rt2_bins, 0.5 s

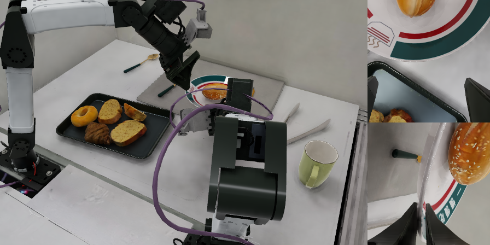R 344 -159 153, 64 57 -52, 39 34 85, 6. L 337 -30 232, 44 -50 -75, -75 -66 0, 72. Camera -313 -374 709, 66 35 -66, 47 -88 0

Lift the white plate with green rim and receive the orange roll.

0 143 138 128 129 126 126 255 88 167 141 127 127 128 44
